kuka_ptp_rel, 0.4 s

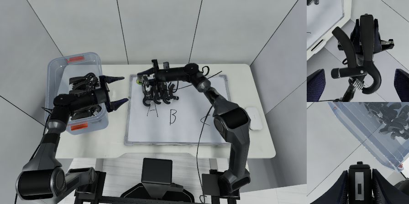R joints 27 119 -100 80 58 32, 400 79 281, 7 96 -27, -66 -16 -74, 28. L joints 8 72 -51 -81 62 -28, 307 146 329, 49 -82 -27, 65 14 75, 83. Camera -89 6 961, 47 2 -88, 3 -100 -1

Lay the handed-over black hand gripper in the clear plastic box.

R: PTP_REL {A1 0.04, A2 -0.05, A3 0.04, A4 0.00, A5 -0.09, A6 -0.05}
R: GRIP(0.0)
L: GRIP(83.7)
